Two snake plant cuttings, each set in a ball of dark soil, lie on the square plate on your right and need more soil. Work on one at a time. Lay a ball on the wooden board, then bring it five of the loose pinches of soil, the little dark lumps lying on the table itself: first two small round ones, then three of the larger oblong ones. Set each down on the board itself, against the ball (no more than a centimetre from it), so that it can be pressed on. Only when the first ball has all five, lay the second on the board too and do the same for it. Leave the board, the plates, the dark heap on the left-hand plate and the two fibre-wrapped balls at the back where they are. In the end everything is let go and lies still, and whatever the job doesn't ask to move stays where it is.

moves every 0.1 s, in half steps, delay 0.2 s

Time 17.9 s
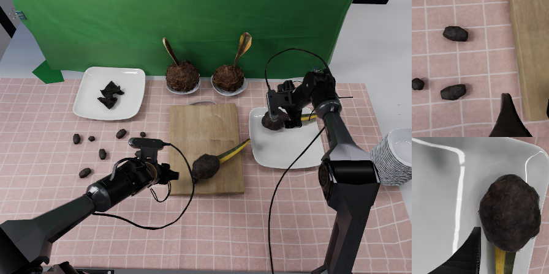C560 R564697386484595528486469594090 L465698334504591541600497498038

L366556505497424503506
L409554500495450504500
L442546497497468503500
L468530492497484503500
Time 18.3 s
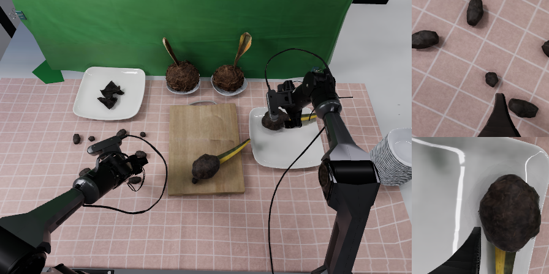C560 R564697386484595528486469594090 L442704337484591539589496546047

L481518488494492502500
L485512486494496502500
L487512486495498504500
L487512486494498502500
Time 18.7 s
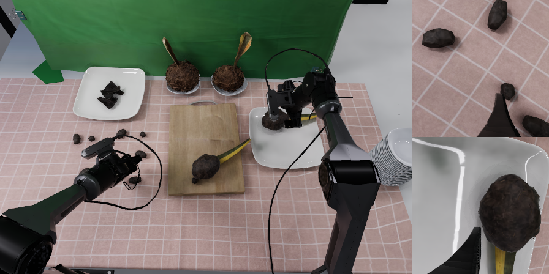C560 R564697386484595528486469594090 L438708339481590538584496554047

L486512484493498505500
L489508487495498504500
L492506490
L495504493
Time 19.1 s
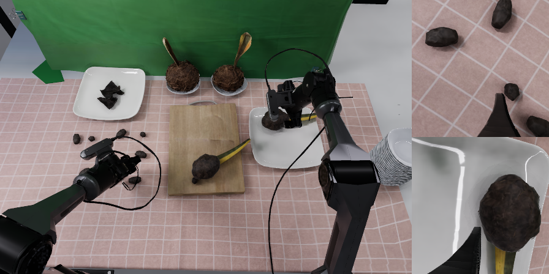C560 R564697386484595528486469594090 L437709338480591537584496554047

L497502497
hold
hold
L496510499498500501487
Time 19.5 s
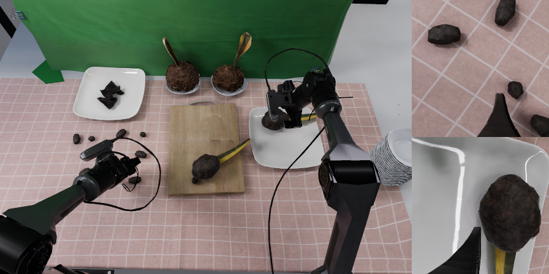C560 R564697386484595528486469594090 L437709337480591536584497554047

L494522500498500501487
L493538505498500501493
L497550510
L501542515
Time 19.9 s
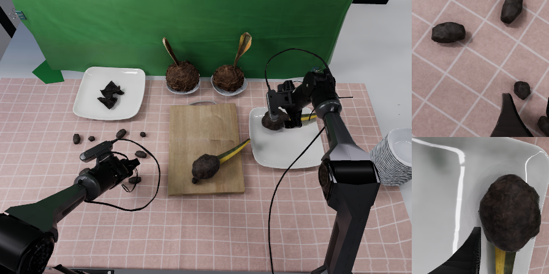C560 R564697386484595528486469594090 L435712336478592533584500555035

L502530512
L503514509
L505506507
L506502504
